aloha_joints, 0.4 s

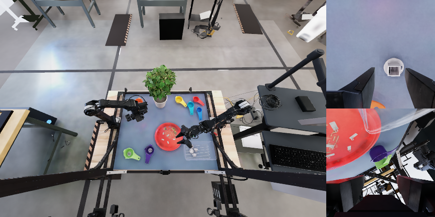R joints 23 80 32 20 2 34, -146 -93 142, -30 83 -47, -88 -5 48, 51. L joints 18 85 49 -55 1 80, 71 244 66, -2 -1 -100, -48 88 0, 33. Camera -301 19 1035, 43 0 -90, 0 -100 0
[0.313, 1.480, 0.854, -0.960, 0.010, 1.389, 0.41, 0.393, 1.392, 0.553, 0.349, 0.042, 0.594, 0.64]

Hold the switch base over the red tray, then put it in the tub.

[0.338, 1.467, 0.844, -0.969, 0.002, 1.450, 0.41, 0.379, 1.415, 0.527, 0.436, 0.030, 0.545, 0.65]
